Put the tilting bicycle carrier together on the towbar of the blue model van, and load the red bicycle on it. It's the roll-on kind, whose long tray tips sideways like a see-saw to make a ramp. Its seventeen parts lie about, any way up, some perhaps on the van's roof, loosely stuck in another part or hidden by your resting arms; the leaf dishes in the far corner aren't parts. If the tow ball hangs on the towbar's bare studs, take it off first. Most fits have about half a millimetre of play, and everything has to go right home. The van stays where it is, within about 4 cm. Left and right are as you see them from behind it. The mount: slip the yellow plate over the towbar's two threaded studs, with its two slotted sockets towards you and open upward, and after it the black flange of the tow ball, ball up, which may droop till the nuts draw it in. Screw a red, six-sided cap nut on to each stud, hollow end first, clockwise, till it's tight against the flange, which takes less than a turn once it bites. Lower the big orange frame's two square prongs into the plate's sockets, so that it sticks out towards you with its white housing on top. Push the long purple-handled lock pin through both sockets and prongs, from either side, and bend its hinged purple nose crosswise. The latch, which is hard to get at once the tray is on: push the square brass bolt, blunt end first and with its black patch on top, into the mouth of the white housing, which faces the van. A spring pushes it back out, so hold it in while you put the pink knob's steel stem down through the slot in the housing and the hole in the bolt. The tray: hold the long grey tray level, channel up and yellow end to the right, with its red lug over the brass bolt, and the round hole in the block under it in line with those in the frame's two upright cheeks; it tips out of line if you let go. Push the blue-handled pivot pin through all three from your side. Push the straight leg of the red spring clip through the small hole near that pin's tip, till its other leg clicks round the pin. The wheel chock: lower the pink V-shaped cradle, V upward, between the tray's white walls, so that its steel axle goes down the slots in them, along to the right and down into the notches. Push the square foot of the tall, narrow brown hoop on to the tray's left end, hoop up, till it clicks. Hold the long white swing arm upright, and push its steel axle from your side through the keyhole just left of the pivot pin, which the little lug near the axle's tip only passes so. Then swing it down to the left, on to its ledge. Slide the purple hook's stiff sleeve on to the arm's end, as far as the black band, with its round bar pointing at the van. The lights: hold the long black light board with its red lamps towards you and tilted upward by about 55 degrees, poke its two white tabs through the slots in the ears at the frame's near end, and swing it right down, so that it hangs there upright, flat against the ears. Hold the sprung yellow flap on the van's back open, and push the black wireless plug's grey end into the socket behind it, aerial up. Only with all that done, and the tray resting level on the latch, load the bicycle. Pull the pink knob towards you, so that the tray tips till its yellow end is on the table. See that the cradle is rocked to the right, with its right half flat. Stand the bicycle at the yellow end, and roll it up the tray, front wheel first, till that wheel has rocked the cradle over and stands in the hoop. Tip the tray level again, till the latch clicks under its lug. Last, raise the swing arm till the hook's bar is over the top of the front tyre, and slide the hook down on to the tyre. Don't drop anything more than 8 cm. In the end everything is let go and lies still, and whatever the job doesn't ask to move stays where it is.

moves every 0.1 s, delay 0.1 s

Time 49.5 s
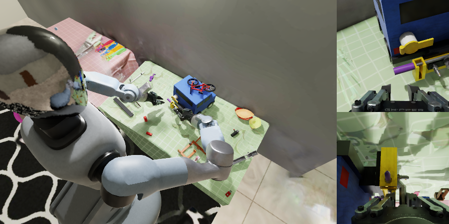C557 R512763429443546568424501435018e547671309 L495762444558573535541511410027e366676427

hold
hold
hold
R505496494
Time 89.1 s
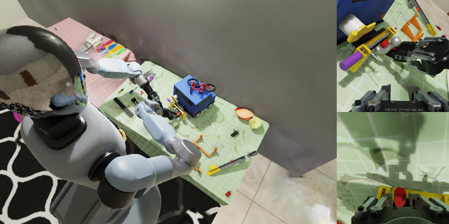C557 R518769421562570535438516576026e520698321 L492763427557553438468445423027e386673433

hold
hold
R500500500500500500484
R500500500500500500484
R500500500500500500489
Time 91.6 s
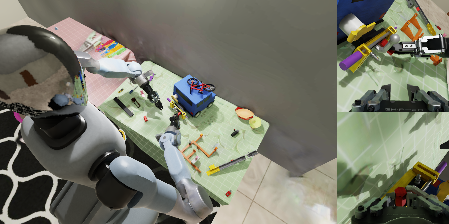C557 R517769423516540590464417544018e524704274 L492763427557553438468445423027e386673433

R501500500514501511490
R501500500514501511490
R501501500513500511490
R501501500513500511490
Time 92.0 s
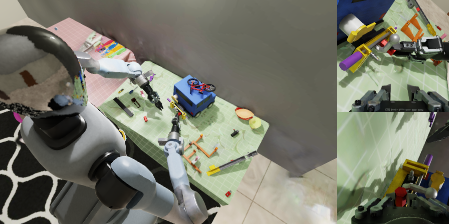C557 R517768423511526596477407528018e520707271 L492763427557553438468445423027e386673433

R501500500512501511490
R501501500509501508490
R501501500507500505490
R501501500504500503490
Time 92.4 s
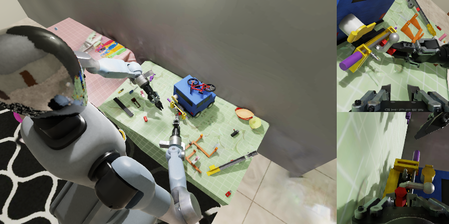C557 R517768423509512599489401513018e515710271 L492763427557553438468445423027e386673433

hold
hold
hold
hold
R500501500499500500514
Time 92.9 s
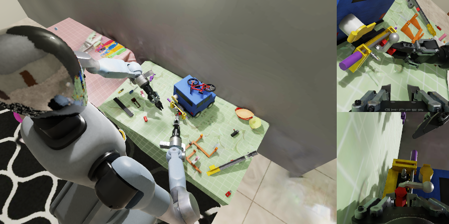C557 R517768423509511599490401512018e514711272 L492763427557553438468445423027e386673433

R500501500499500500508
R500500500500500500505
hold
hold
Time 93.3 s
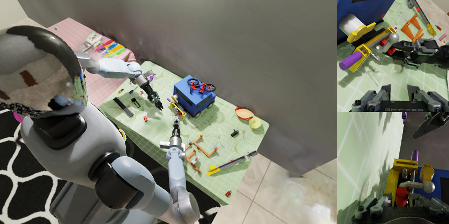C557 R517768423509512599490401513026e514711271 L492763427557553438468445423027e386673433

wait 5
R499499491
R498498483
R497499478
R496497479
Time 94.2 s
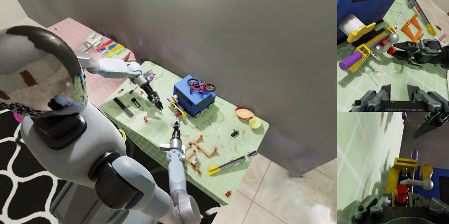C557 R516768416509512599490401513026e516708265 L492763427557553438468445423027e386673433

R502484479497502507500
R507472479494504514500
R506459483494504515500
R502458484494503516500
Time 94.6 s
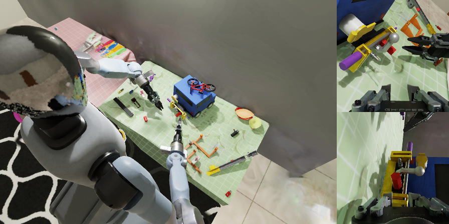C557 R520761408512523597507403522026e519702255 L492763427557553438468445423027e386673433

R500457485495503516500
R498457485495503515500
R493457486494503515500
R490457488494503516500
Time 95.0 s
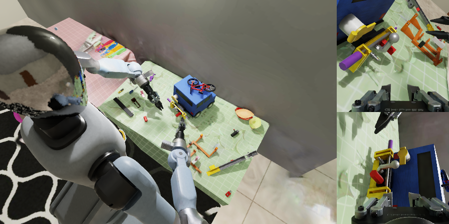C557 R521746401511536593531410531026e524694246 L492763427557553438468445423027e386673433

R477464493494503516500
R468472496494503515500
R461487501494503515500
R462499504495503515500
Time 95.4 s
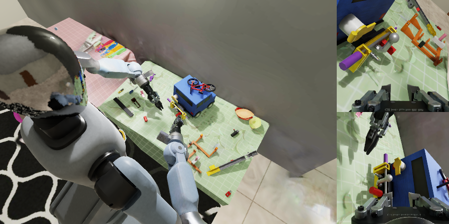C557 R511737398507547588553423537026e524692244 L492763427557553438468445423027e386673433

R474502504497502510500
R477509503496502509500
R472517503494503513500
R477514503495502510500e481520508
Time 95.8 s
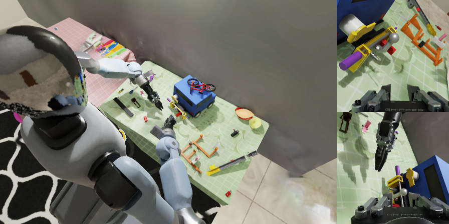C557 R499740400502554584567437539026e519699248 L492763427557553438468445423027e386673433

R480517502495502509500e479519508
R478521503494504513500
R482518502495503510500
R484519502495503509500
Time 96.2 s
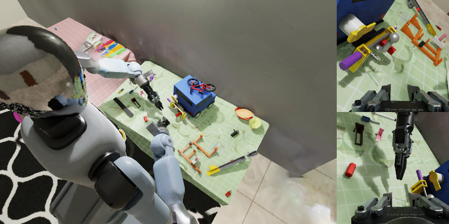C557 R491746401496560580576450541026e512706252 L492763427557553438468445423027e386673433

R479525502493503513500
R483520502495502510500e477514506
R487520502495503509500e475514506
R480526501494504513500
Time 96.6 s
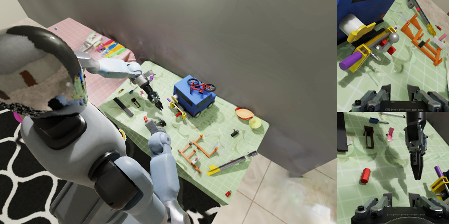C557 R483754402490565576585466541026e505712256 L492763427557553438468445423027e386673433

R485521501495503510500
R487522500495503509500
R486522501495503510500
R484523500494503510500
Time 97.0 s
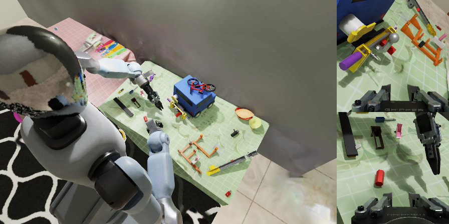C557 R476763403482567572590482539026e497715259 L492763427557553438468445423027e386673433

R493513500497502505500e485506504
R494511500498501504500e485505503
R493512500497501505500
R493512500497501505500
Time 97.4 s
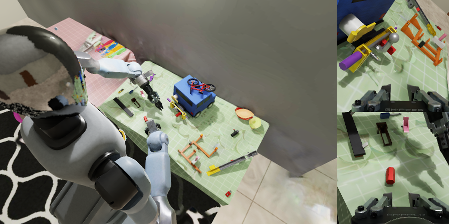C557 R472768403478569569592491538026e492718260 L492763427557553438468445423027e386673433

R495510500498501504500
R496508500498501503500
R496507499498501503500
R496506500498501503500
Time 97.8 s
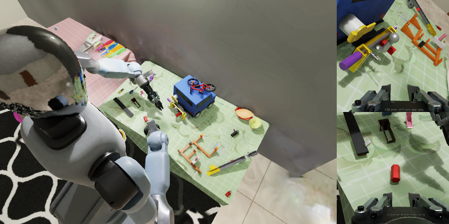C557 R470770404476569568593497537026e490719262 L492763427557553438468445423027e386673433

R496507499498501503500
R496506500e491502501
R497505500499501502500
R498503500
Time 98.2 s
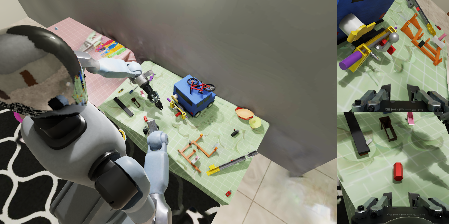C557 R469772404474570567593500536026e488719263 L492763427557553438468445423027e386673433

R500502499
R500502499
R499502499
hold
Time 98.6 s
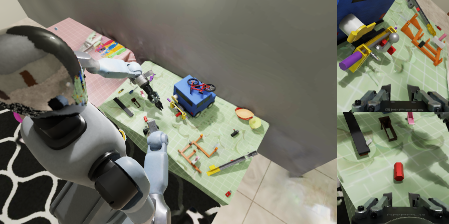C557 R469773403474570567594501535026e487720263 L492763427557553438468445423027e386673433

hold
R496500511500499500515
R492500520500498500515
R494500518500498499510
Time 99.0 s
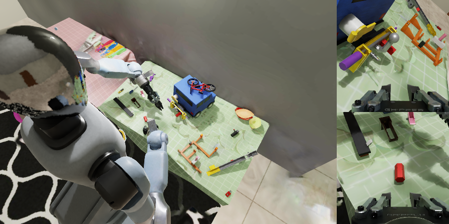C557 R467773407473570566593501536038e487720266 L492763427557553438468445423027e386673433

R496503513
R496504513
R498502510
R500504507e505500507
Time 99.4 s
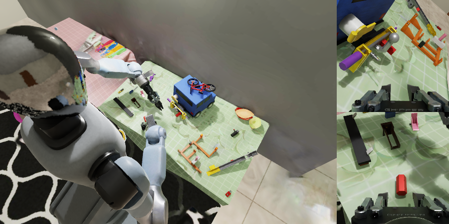C557 R465774413473570566593501537040e485722272 L492763427557553438468445423027e386673433

R500506506e506500506
R498507505
R499504503
R498502503
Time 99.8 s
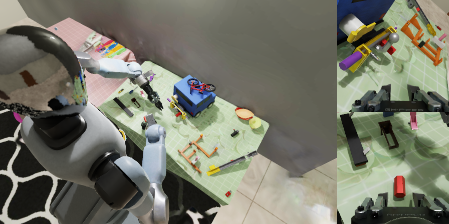C557 R465776414473570566593501537040e485722274 L492763427557553438468445423027e386673433

R499503504
R498504505
R499505505e508499505
R499503504e510499504
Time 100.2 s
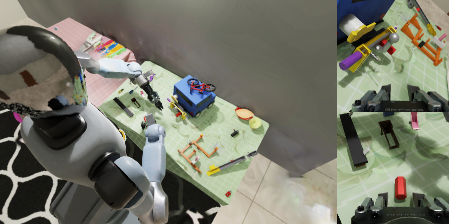C557 R464777416473570566593501537040e486722275 L492763427557553438468445423027e386673433

R501502501
hold
hold
hold
R500500500500499500460
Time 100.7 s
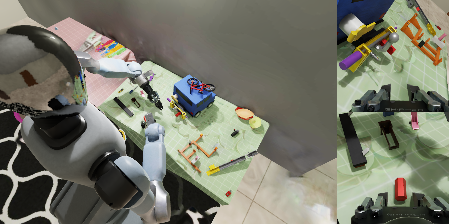C557 R464777416473570566593501537040e487722276 L492763427557553438468445423027e386673433

R500500500500499500460
R500500500500500500472
R499500500500500500482
R500500500500500500482
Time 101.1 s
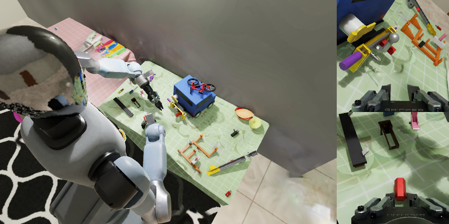C557 R464777416473570566593501537019e485722276 L492763427557553438468445423027e386672433

R500500499500500500482
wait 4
R500490500 L498500505506503501500
R500480500 L496499509512506501500
R500483502 L499496507508504500500
R498492502501502503490 L500497502
R503499501
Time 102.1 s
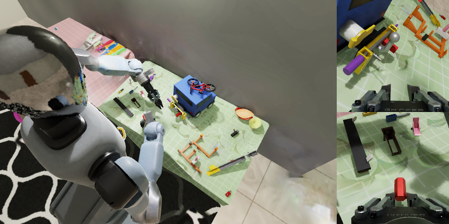C557 R464773416473570566593501538019e478723276 L492763429554560441464453420027e386670434

R501498501
R501499501
R501498501
R501499501
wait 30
R514496503502500501490 L493497508497499499500
R528492505504500502490 L486495516495497499500
R528495504 L488498516496496500500
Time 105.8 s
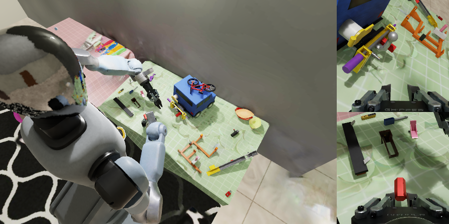C557 R469771417471567568593501538019e480723276 L489762432555557439464450421027e386670434

R524496503502500500490 L489503514496497500500
R522493504503500501490e521497499 L489506512495498499500
R528495504503501500490e522496499 L489508514495497500500
R515498502 L494505509497497500500
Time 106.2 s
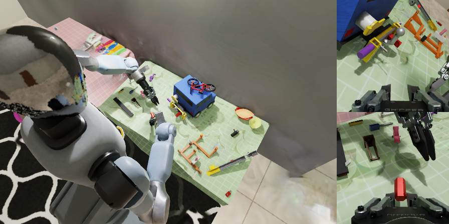C557 R479768419471564571593501538019e486722276 L484763437557553437467445423027e386672433

R510499501501500501490 L499502503
R511497502
R514498502501500500490
R510498502e513497498
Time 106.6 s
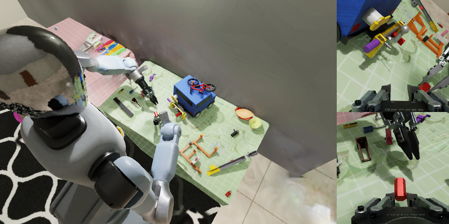C557 R483767420470563572592501538019e490721276 L484764438558553438468445423027e386673433

R508499500501500500490e513496497
R507499500
R504500500
R505499501501500500490
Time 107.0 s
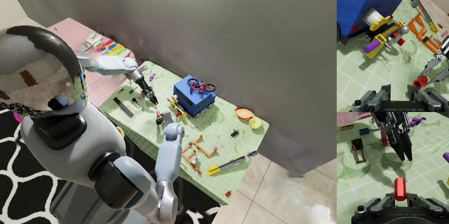C557 R486766420470562572593501538019e493720276 L484764438558553438468445423027e386673433

R506499501
R505500500 Le504496502
R502500500e508497499 Le504496502
Re508498498
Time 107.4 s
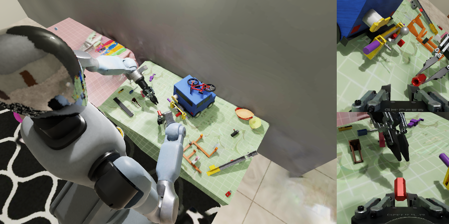C557 R488766420470561573593501538019e495720276 L484764438558552438468445423027e387672433

hold
hold
Re513495498
Re528490496
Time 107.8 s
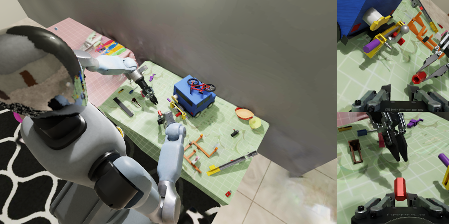C557 R487766421470561573593501538019e498719276 L484764438558553438468445423027e387672433

R501501499e534486497
Re535484498
Re537481499
R502502498e540478500
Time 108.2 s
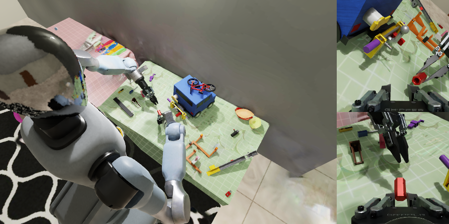C557 R487765421470561573592500538019e509714275 L484764438558553438468445423027e387672433

R503503498e542476502
R503504497e542473503
R504505496e542471505
R505505496e540470507
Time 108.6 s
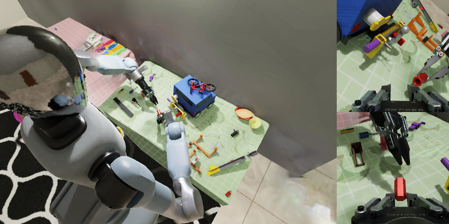C557 R486765421469560573592500539019e521707277 L484764438558553438468445423027e387672433

R506504496e539468509
R506505496e538466511
R506505496
R506505496
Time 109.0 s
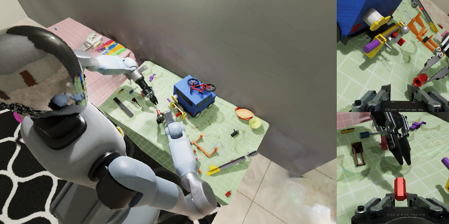C557 R486765421469561573592499539019e530700280 L484764438558553438468445423027e387672433

R505504496
R504501498
R503500500
hold
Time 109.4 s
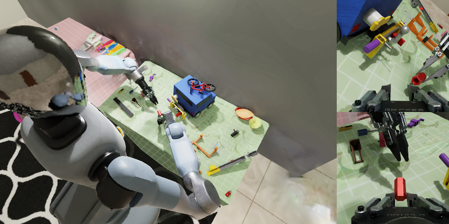C557 R487766421470561573592500538019e532697280 L484764438558553438468445423027e387672433

hold
hold
hold
hold
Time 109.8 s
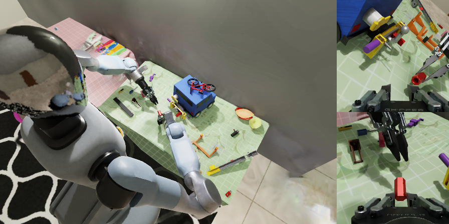C557 R488766420470561573593500538019e532697280 L484764438558553438468445423027e387672433

hold
R501495498500508502490
R502491497499516504490
R497488496499517505490
R497485498500517505490
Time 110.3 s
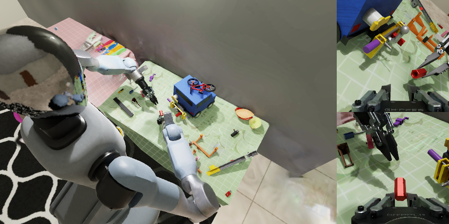C557 R490764420482562577598504519019e529700277 L484764438558553438468445423027e387672433

R498484499500517505490e487510494
R498486498500517504490e489509498
R500487500500516503490
R500490501500516505490
